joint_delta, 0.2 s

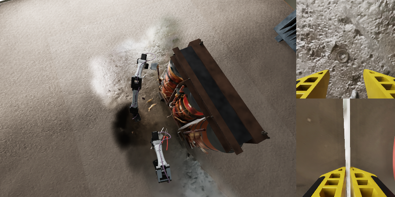R joints 75 94 52 -46 0 42, 72 -52 18, 1 3 -100, 54 -84 -2, 5. L joints 55 134 118 -51 0 0, 314 761 77, 22 33 -92, 82 -58 -1, 51. Camera 12 18 1395, 13 26 -96, 91 -42 1

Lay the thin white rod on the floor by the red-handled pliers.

R502501498494500507495 L506534536489506498501
